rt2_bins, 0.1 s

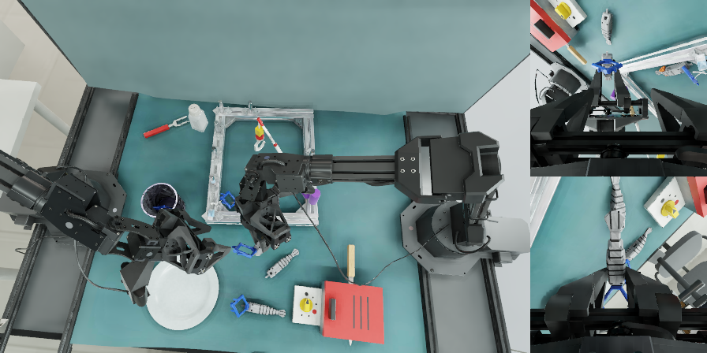R -76 -11 116, -52 -10 -85, -63 -62 47, 20. L -85 89 192, 13 -62 -78, 59 68 -44, 71. Camera -175 -21 802, 36 2 -93, 7 -100 1

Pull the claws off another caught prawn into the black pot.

0 127 128 128 128 128 128 236 127 125 127 126 127 126 0
